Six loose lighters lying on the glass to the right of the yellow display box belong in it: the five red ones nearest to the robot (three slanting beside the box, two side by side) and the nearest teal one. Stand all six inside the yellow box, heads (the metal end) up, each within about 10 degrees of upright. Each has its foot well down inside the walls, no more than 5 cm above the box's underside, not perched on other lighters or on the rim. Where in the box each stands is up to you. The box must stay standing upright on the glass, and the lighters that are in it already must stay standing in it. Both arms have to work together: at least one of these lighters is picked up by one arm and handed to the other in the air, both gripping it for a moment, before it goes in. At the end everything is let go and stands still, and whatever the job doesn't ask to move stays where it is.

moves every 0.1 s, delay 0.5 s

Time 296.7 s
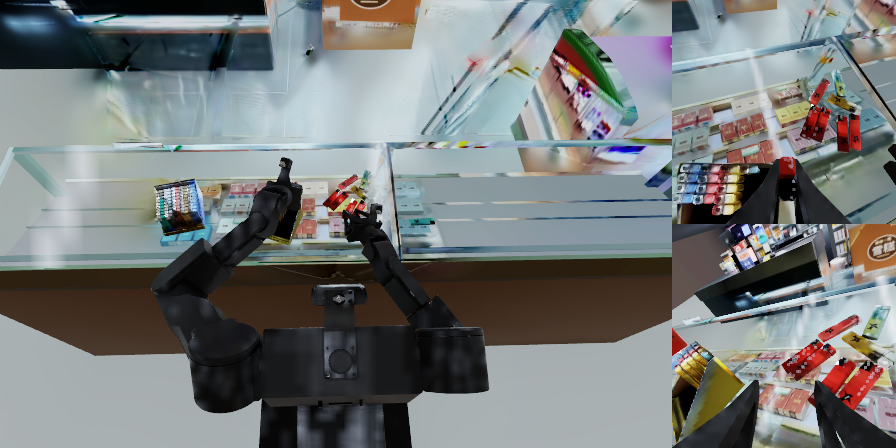C561 R512773415458522588586541531041e583774316 L472754421531562572594492467009e399740342

R491500502490512495500 L497531500498499502492
R492506502489512495500 L501516497
R494507503489512494500 L504503498
R494508503489513493500 L505502498
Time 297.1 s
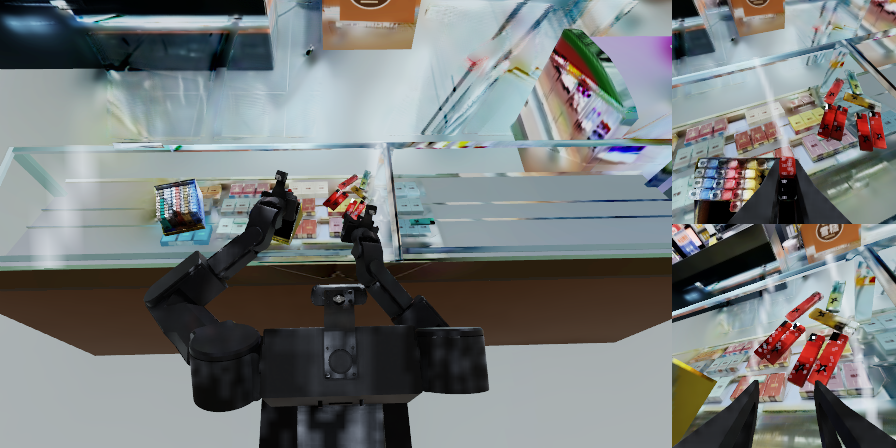C561 R513777413481540590593536504041e573776319 L468760420528555579594499467009e395743336

R494507504490513493460 L504502498
R494509503489513493460 L504502498
R497509503488513492475 L503503498
R498509504488513492495e466493509 L502502498
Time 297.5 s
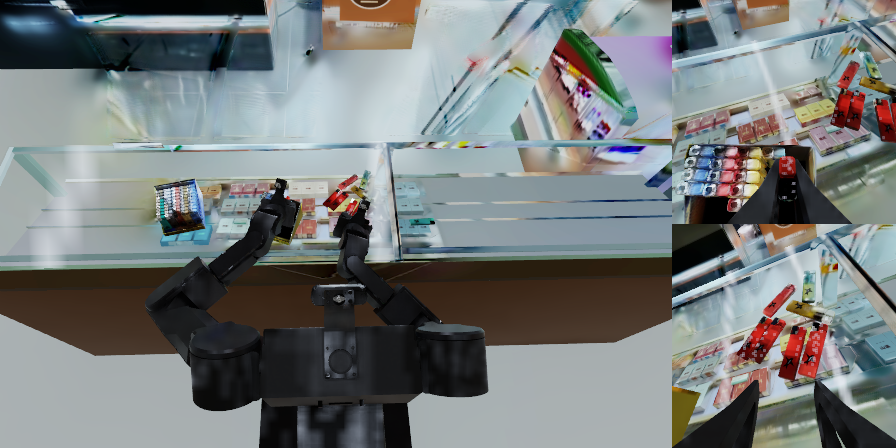C561 R513777413502554584594528480041e563773329 L466769420526557578595501468009e396746334

R501511508490511493500e464502497 L501501499
R501521505489511500500
R506519502493507498500
R509512505497503498500e489505492
